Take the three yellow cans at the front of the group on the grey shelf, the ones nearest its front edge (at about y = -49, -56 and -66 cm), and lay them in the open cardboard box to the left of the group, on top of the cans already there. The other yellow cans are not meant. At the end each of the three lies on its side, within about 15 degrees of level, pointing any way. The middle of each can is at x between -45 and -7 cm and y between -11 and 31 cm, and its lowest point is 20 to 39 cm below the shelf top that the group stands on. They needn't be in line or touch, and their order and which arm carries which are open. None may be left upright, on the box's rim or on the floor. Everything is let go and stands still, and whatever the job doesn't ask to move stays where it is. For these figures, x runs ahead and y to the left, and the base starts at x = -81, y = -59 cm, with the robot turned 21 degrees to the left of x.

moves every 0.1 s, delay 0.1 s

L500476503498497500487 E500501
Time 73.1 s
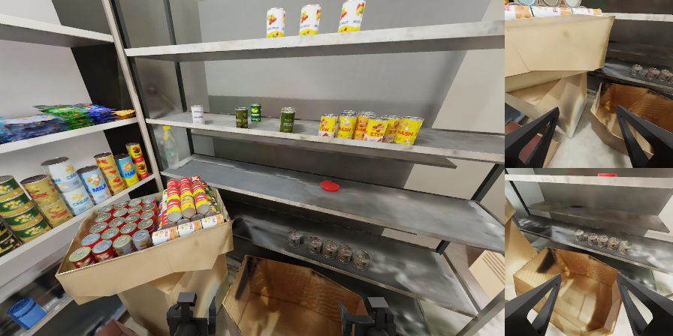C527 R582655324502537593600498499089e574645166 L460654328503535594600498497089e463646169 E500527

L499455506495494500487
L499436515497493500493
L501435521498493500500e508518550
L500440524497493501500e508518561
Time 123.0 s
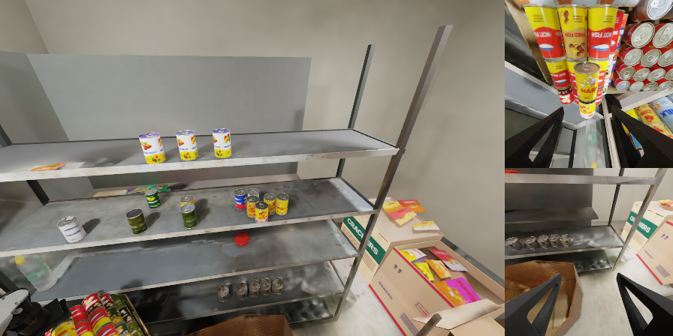C527 R581753324502537593600498499089e571659195 L337685315481597515441501420075e365596206 E500527

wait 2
L503500502500500499500e500500501
L513503506503500496500e502502500
L528507512506498491500e503507499
L544510519510497486500e506512499
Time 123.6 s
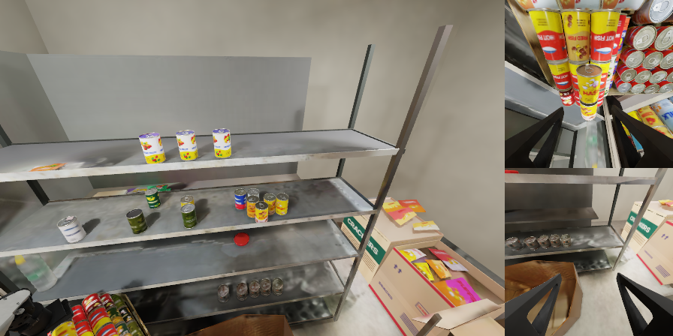C527 R581753324502537593600498499089e571659195 L342686316486597518442506419075e366598205 E500527

L558511526513496482500e508516499
L569508531515495479500e510520500
L578503537517494476500e512523501
L586495542519492473500e515526503
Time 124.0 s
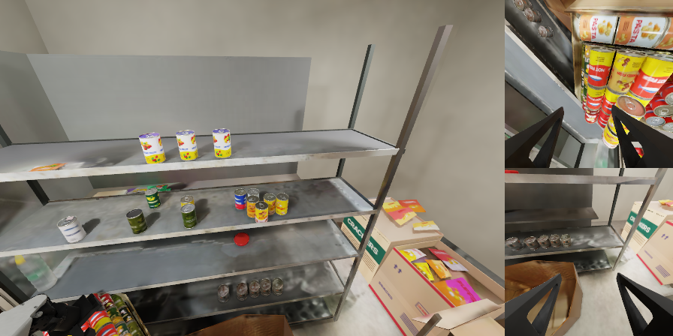C527 R581753324502537593600498499089e571659195 L369691328512592537455538419075e369605205 E500527

L591487545519490471500e517528504
L594478547519489470500e519530506
L595468548519488468500e522531509
L593458547519486467500e524531511
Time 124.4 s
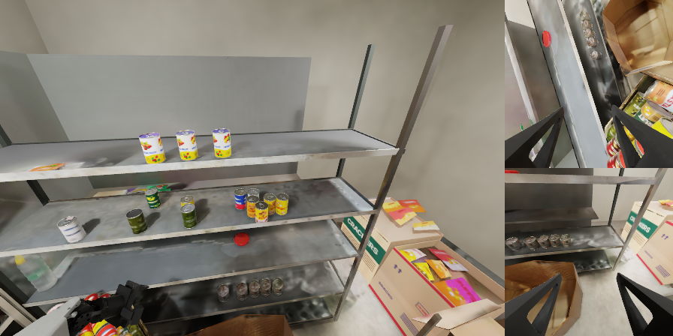C527 R581753324502537593600498499089e571659195 L407684345539567563492571430075e377617207 E500527

L588452545517484467500e526531513
L584448541514484466500e528531516
L579445537512484466500e530530519
L573444533509484467500e531529521
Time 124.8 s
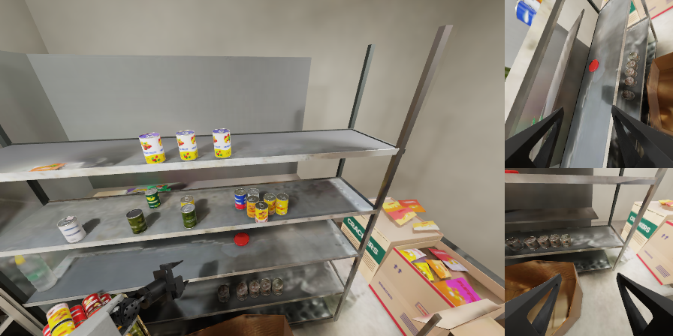C527 R581753324502537593600498499089e571659195 L441666361544531584544574449075e387629213 E500527

L569446527506485469500e532527523
L566448522503486471500e532525525
L564452517500488473500e532522526
L562455512498490475500e533519527
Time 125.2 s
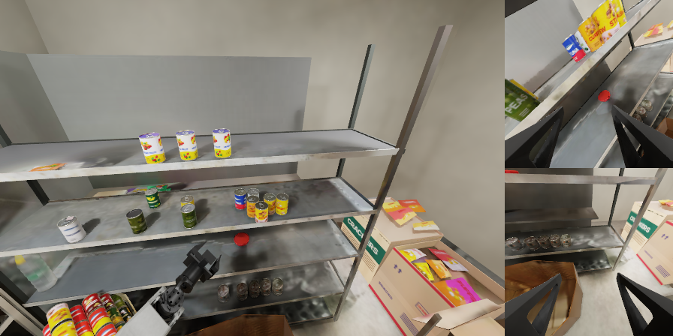C527 R581753324502537593600498499089e571659195 L467648369534512593580548465075e399639221 E500527

L559459507496491477500e532517527
L557463502494493480500e531514526
L555467498493496483500e529511525
L552469495494498486500e527509524
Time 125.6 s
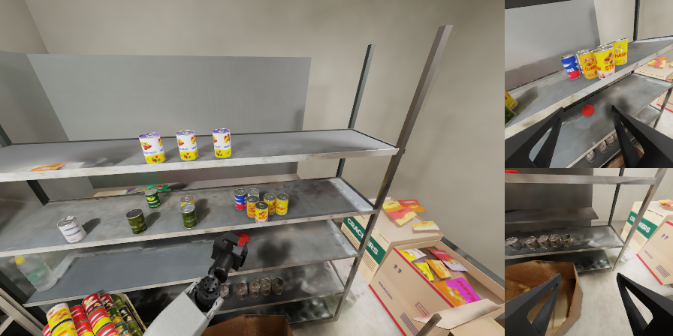C527 R581753324502537593600498499089e571659195 L490636369527513595594519471075e411645231 E500527

L547472493494499488500e525507522
L543476492494500491500e522505520
L536479492495500493500e519503518
L529481492496500495500e515502515
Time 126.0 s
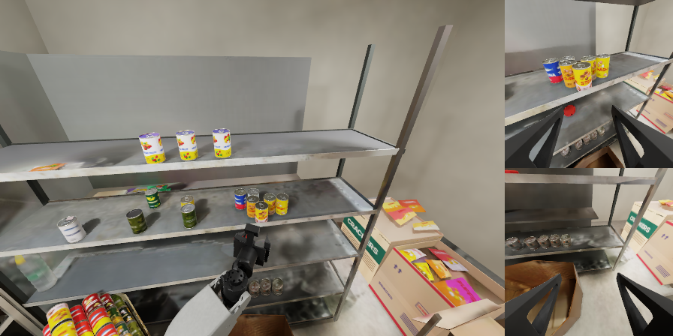C527 R581753324502537593600498499089e571659195 L506629366528518594595505470075e419648237 E500527

L520485494497501497500e511501510
L512490497e507500506
L504496500e503499503
hold
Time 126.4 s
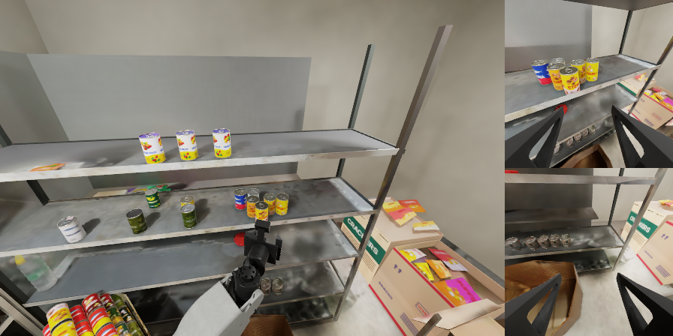C527 R581753324502537593600498499089e571659195 L514625364530520593595500469075e424649241 E500527

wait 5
L497502515500492499500
L495505529500485499500
L501504525499489499500
L502500524500490499500
